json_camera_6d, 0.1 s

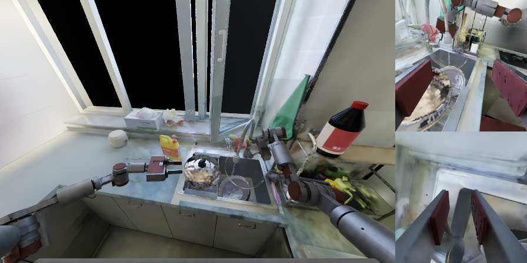R 480 174 961, 33 53 78, 9 80 -59, 23. L -97 194 697, 98 4 19, 16 42 -90, 62. Base. Camera 1034, -3 -82 -58
{"right": {"position": [0.480, 0.174, 0.961], "rotation": [0.941, -0.265, -0.211, 0.095, 0.804, -0.587], "gripper": 0.023}, "left": {"position": [-0.097, 0.194, 0.697], "rotation": [0.116, -0.909, -0.401, 0.160, 0.415, -0.896], "gripper": 0.062}, "base": [0.000, 0.000, 0.000]}

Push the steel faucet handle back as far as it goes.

{"right": {"position": [0.479, 0.175, 0.962], "rotation": [0.941, -0.265, -0.208, 0.094, 0.799, -0.594], "gripper": 0.030}, "left": {"position": [-0.097, 0.194, 0.697], "rotation": [0.116, -0.909, -0.400, 0.161, 0.415, -0.895], "gripper": 0.062}, "base": [0.000, 0.000, 0.000]}
